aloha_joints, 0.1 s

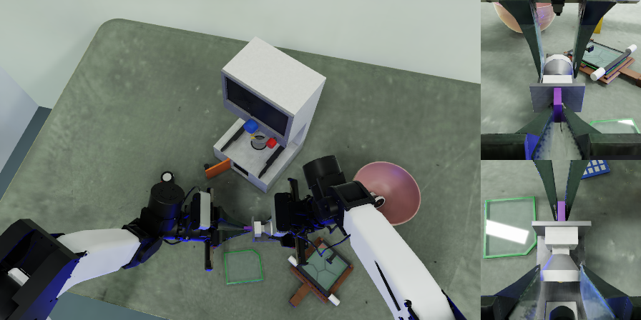R joints 29 120 92 -52 -33 -74, 341 -15 64, -16 53 -83, 97 26 -2, 31. L joints -20 107 38 37 49 27, 326 44 61, 25 -90 -36, -96 -27 2, 6. Camera 159 7 787, 40 10 -91, 24 -97 -1
[-0.355, 1.874, 0.658, 0.642, 0.862, 0.478, 0.07, 0.507, 2.098, 1.609, -0.899, -0.571, -1.283, 0.36]

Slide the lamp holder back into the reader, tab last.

[-0.359, 1.874, 0.659, 0.649, 0.862, 0.475, 0.00, 0.524, 2.103, 1.614, -0.890, -0.579, -1.272, 0.00]
